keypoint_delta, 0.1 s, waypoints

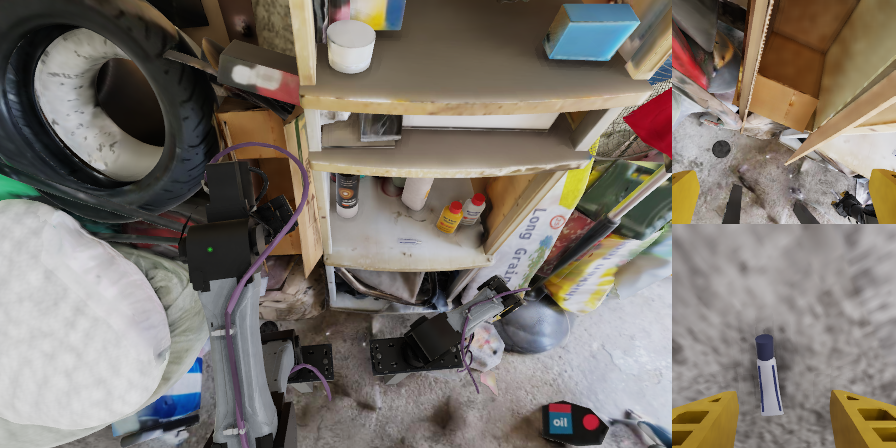R 337 1315 248, -6 100 2, -50 -1 -87, 43. L -152 535 317, -8 80 59, 90 -20 39, 84. Camera 1349, -1 86 51, 100 2 0

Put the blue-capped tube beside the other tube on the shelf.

R500514502497500497503500503 L500499499504497504496499500
